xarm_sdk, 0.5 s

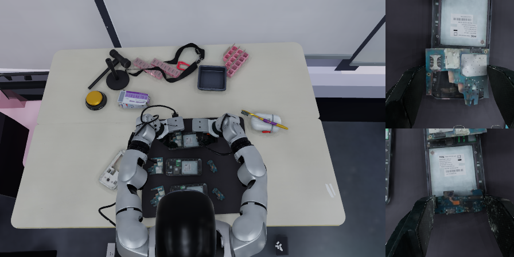R 364 -46 29, 3 57 -82, 100 -3 1, 48. L 364 47 27, -2 -50 -87, -99 -9 7, 59. Camera -1 -19 989, 38 0 -92, -5 -100 -2
right.set_servo_cartesian([364.1, -46.0, 28.7, 179.1, -34.7, 88.6])
right.set_gripper_position(495)
left.set_servo_cartesian([364.1, 47.1, 27.3, 175.3, -29.4, -82.7])
left.set_gripper_position(617)

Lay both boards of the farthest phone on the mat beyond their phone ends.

right.set_servo_cartesian([362.2, -44.2, 41.1, 180.1, -35.1, 88.2])
right.set_gripper_position(383)
left.set_servo_cartesian([361.9, 46.0, 38.4, 174.8, -29.2, -82.6])
left.set_gripper_position(506)
